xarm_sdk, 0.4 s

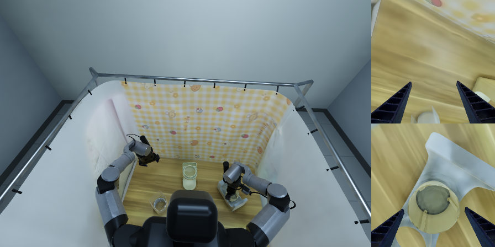R 353 -324 97, -11 -24 -96, -87 50 -3, 102. L 519 258 157, 19 -9 -98, 35 -93 15, 80. Camera -60 -7 1278, 66 2 -75, 4 -100 1
right.set_servo_cartesian([353.2, -324.0, 97.5, -178.2, -15.2, -120.5])
right.set_gripper_position(842)
left.set_servo_cartesian([519.3, 257.7, 157.3, 171.1, -8.2, 21.8])
left.set_gripper_position(654)

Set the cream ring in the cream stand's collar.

right.set_servo_cartesian([351.9, -326.4, 86.9, -178.3, -15.3, -120.4])
right.set_gripper_position(850)
left.set_servo_cartesian([519.3, 257.7, 157.3, 171.0, -8.1, 21.8])
left.set_gripper_position(658)
